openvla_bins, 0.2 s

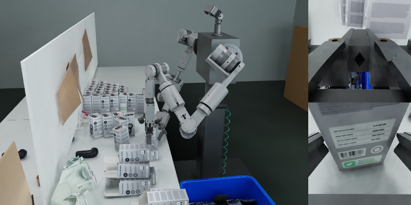R -9 233 1939, -36 76 -54, -90 -14 41, 73. L -27 186 1450, -3 95 33, -12 -33 94, 0. Camera 935, 0 -94 -34

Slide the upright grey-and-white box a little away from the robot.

127 129 124 128 120 125 255 128 128 128 128 128 128 0
